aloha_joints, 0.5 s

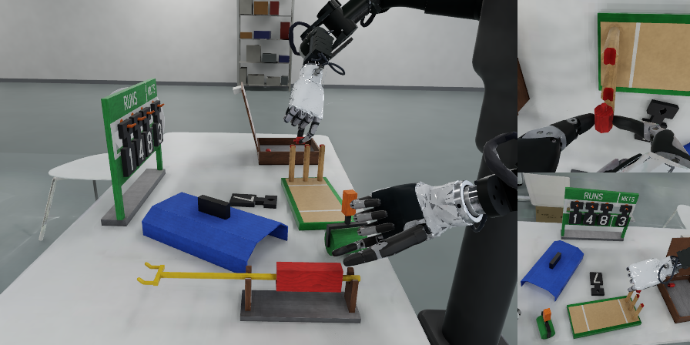R joints 92 -21 -32 64 -117 -24 34, 419 -77 118, 24 -6 -97, -20 97 -11, 14, tips -1 108 196, -2 157 203, -11 117 143, -31 122 144, -48 130 145. L joints -34 70 -1 -97 -148 5 25, 355 354 83, 79 32 -52, 9 -90 -42, 69, tips 25 85 198, 27 179 208, 31 119 145, 49 121 142, 66 128 140. Camera 427 808 370, 10 -93 -36, -99 -11 1
[-0.588, 1.215, -0.024, -1.701, -2.581, 0.084, 0.441, 0.73, 0.025, 0.085, 0.198, 0.027, 0.179, 0.208, 0.031, 0.119, 0.145, 0.049, 0.121, 0.142, 0.066, 0.128, 0.140, 1.602, -0.360, -0.555, 1.119, -2.033, -0.419, 0.595, 0.15, -0.001, 0.108, 0.196, -0.002, 0.157, 0.203, -0.011, 0.117, 0.143, -0.031, 0.122, 0.144, -0.048, 0.130, 0.145]

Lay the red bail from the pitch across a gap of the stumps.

[-0.588, 1.215, -0.024, -1.701, -2.581, 0.084, 0.441, 0.75, 0.025, 0.085, 0.198, 0.027, 0.178, 0.208, 0.031, 0.119, 0.145, 0.049, 0.121, 0.142, 0.066, 0.128, 0.140, 1.582, -0.323, -0.548, 1.044, -2.011, -0.440, 0.664, 0.05, -0.001, 0.108, 0.196, -0.002, 0.157, 0.203, -0.011, 0.117, 0.143, -0.031, 0.122, 0.144, -0.048, 0.130, 0.145]
